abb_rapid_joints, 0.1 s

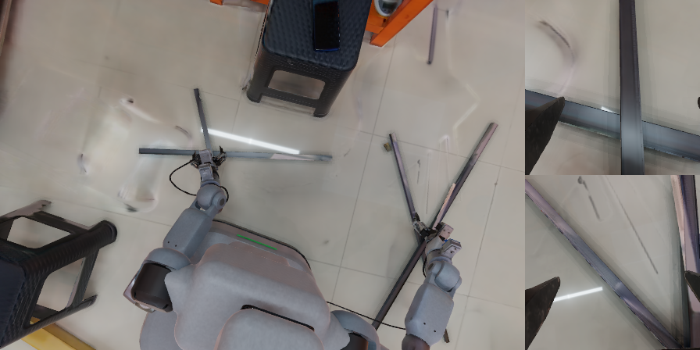R joints -92 38 43 74 45 -22 -18, 350 -622 132, 58 -4 -81, -7 -100 0, 101. L joints 93 -79 -21 -98 -38 14 -41, 306 314 64, 54 35 -76, 54 -84 -1, 101. Camera 293 111 1443, -1 -4 -100, 35 -94 3
T_ROB_R: MoveAbsJ [-92.4,37.8,42.8,74.1,45.2,-22.3,-18.5], vmax, fine, tool0;
T_ROB_R: g_MoveTo 101.4;
T_ROB_L: MoveAbsJ [92.8,-79.0,-21.3,-98.0,-38.0,13.7,-41.0], vmax, fine, tool0;
T_ROB_L: g_MoveTo 101.4;

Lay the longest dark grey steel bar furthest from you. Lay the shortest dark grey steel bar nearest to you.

T_ROB_R: MoveAbsJ [-90.7,36.4,41.9,64.5,45.4,-21.5,-22.2], vmax, fine, tool0;
T_ROB_L: MoveAbsJ [92.4,-77.3,-19.5,-98.0,-40.0,12.5,-42.6], vmax, fine, tool0;
